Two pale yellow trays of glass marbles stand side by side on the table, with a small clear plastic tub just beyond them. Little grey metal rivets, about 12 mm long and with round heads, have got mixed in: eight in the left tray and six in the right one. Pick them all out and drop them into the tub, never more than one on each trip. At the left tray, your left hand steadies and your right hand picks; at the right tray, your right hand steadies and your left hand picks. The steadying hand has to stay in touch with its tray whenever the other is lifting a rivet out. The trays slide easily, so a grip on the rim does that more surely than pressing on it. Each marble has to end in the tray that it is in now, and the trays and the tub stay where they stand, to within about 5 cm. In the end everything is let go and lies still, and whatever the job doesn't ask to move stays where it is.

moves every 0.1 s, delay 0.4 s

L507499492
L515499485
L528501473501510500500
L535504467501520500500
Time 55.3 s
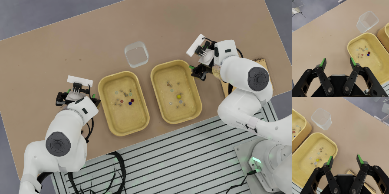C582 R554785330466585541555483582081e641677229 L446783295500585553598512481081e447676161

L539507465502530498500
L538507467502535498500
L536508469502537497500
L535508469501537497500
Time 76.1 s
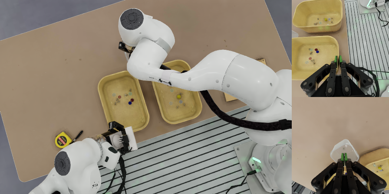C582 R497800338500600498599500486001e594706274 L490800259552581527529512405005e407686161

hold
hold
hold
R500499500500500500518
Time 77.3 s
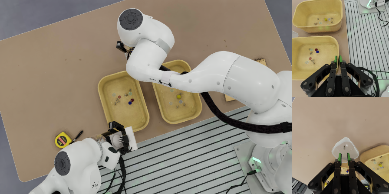C582 R495794335500600498598500482019e594704271 L490800259552581527529512405005e407686161

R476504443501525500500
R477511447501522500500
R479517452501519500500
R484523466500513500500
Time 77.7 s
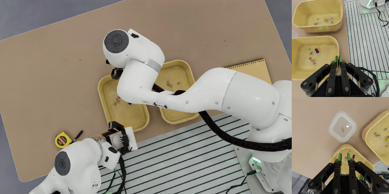C582 R486787314501600498589499454019e592701263 L490800259552581527529512405005e407686161

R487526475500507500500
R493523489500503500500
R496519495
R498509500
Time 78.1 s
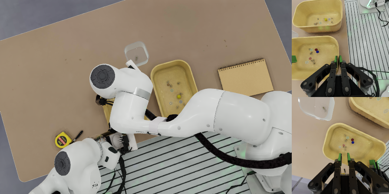C582 R476793290501600499570499428019e588701256 L490800259552581527529512405005e407686161

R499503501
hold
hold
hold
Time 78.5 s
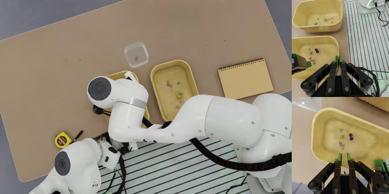C582 R474801287501600498568498426019e585703255 L490800259552581527529512405005e407686161

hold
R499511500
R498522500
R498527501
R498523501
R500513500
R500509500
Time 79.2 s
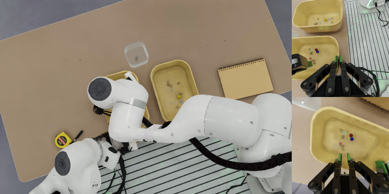C582 R474803287501600498568498426019e585704255 L490800259552581527529512405005e407686161

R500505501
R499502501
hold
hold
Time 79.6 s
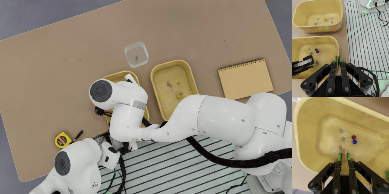C582 R474812287501600498568498426019e582706256 L490800259552581527529512405005e407686161

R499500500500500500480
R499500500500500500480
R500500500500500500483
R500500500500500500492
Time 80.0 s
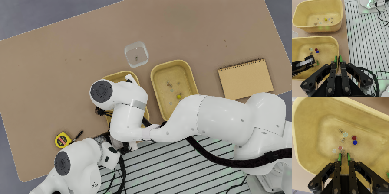C582 R474812287501600499568498426019e582706256 L490800259552581527529512405005e407686161

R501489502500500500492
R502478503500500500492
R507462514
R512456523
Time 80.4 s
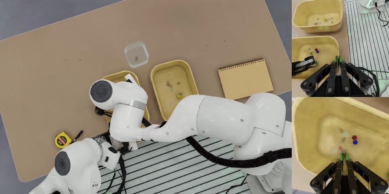C582 R473812287501600499568499426008e582706256 L490800259552581527529512405005e407686161

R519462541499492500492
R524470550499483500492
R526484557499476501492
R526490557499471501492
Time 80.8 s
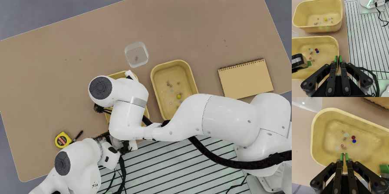C582 R475802291501600499567499426008e585704256 L490800259552581527529512405005e407686161

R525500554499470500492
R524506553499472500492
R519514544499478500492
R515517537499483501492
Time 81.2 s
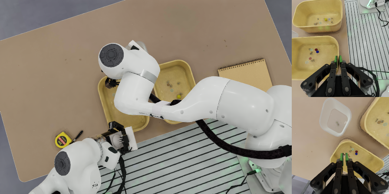C582 R485791313500600499585499447008e591701262 L490800259552581527529512405005e407686161

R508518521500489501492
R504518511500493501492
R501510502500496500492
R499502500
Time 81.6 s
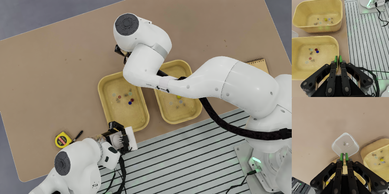C582 R495795333501600499598499481008e593704270 L490800259552581527529512405005e407686161

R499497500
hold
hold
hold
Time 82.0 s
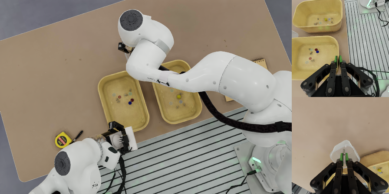C582 R496801338501600499600499490008e593706273 L490800259552581527529512405005e407686161

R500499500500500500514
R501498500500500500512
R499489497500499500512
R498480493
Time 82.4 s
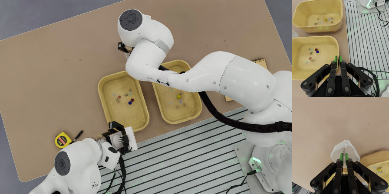C582 R496800338501600499600499491007e593706273 L490800259552581527529512405005e407686161

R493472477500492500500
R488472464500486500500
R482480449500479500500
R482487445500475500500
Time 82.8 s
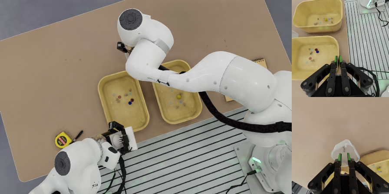C582 R496798337500600499600499491020e593706272 L490800259552581527529512405005e407686161

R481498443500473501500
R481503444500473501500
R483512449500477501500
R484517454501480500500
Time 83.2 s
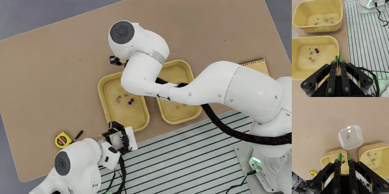C582 R489787318501600498598500521020e594701265 L490800259552581527529512405005e407686161

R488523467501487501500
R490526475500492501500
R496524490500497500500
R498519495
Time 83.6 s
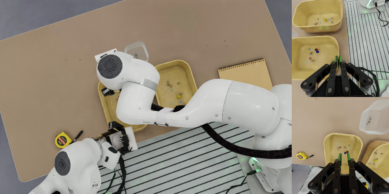C582 R481791296501600499584500554020e592699260 L490800259552581527529512405005e407686161

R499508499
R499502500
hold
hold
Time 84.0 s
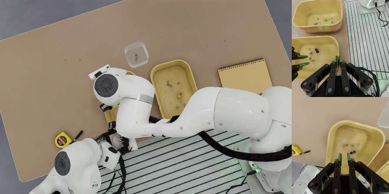C582 R479800289501600499580500560020e590700259 L490800259552581527529512405005e407686161

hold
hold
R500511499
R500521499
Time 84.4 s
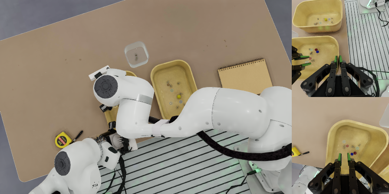C582 R478801289501600499580500559020e589701260 L490800259552581527529512405005e407686161

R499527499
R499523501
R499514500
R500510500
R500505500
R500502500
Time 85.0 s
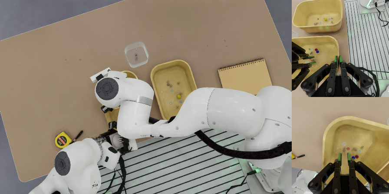C582 R478809288501600499580500559020e588703260 L490800259552581527529512405005e407686161

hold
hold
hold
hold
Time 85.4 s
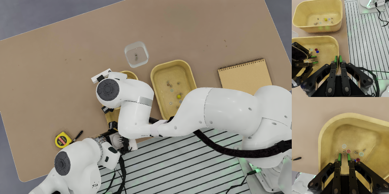C582 R478812288501600499580500559020e587704261 L490800259552581527529512405005e407686161

R500500500500500500480
R500499500500500500480
R500499500500500500483
R500499500500500500489
R500488500500500500489
R500477501500500500489
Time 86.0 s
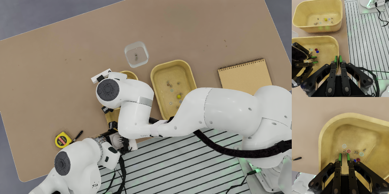C582 R478812288501600499580500559014e587704261 L490800259552581527529512405005e407686161

R501470500
R501474499
R500488500
R500496500
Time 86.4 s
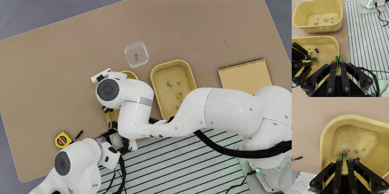C582 R478809289500600500581500559010e587703260 L490800259552581527529512405005e407686161

hold
hold
hold
hold
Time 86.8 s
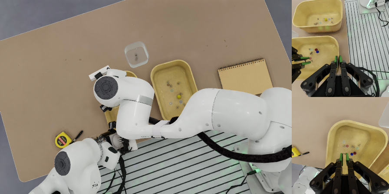C582 R478801289501600500581500559011e589701259 L490800259552581527529512405005e407686161

R501491504
R503481509
R511474529499501500490
R517475544499502500490
R522486559499512500490
R522493561500521500490
